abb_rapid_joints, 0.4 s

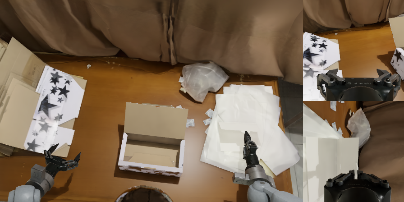R joints -66 0 -30 117 -3 -27 38, 430 -403 128, 94 2 -34, 34 0 94, 7. L joints 128 -71 -74 -136 -27 30 30, 305 345 159, 79 -21 -57, -27 -96 -2, 102. Camera 8 -13 1321, 42 3 -91, 7 -100 0
T_ROB_R: MoveAbsJ [-66.4,-0.3,-29.7,117.3,-2.6,-26.9,38.4], vmax, fine, tool0;
T_ROB_R: g_MoveTo 7.2;
T_ROB_L: MoveAbsJ [128.4,-71.4,-73.9,-135.7,-27.1,29.5,30.5], vmax, fine, tool0;
T_ROB_L: g_MoveTo 101.8;

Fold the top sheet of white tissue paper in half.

T_ROB_R: MoveAbsJ [-70.9,7.2,-34.4,109.8,-5.2,-26.7,50.3], vmax, fine, tool0;
T_ROB_R: g_MoveTo 0.0;
